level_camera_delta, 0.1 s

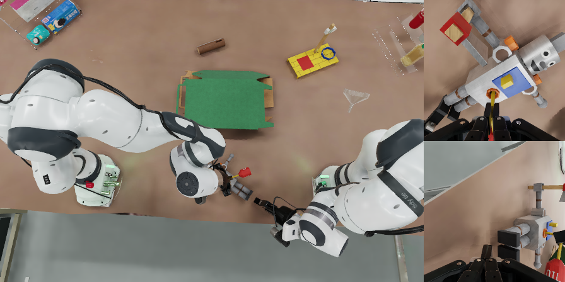R 204 1080 31, -64 64 43, -53 -77 36, 0. L 79 1020 119, 40 90 15, -34 0 94, 6. Camera 1114, 1 96 26, 100 -1 0

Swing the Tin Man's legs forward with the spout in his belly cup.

R500500500500500500500 L500508499500499500495
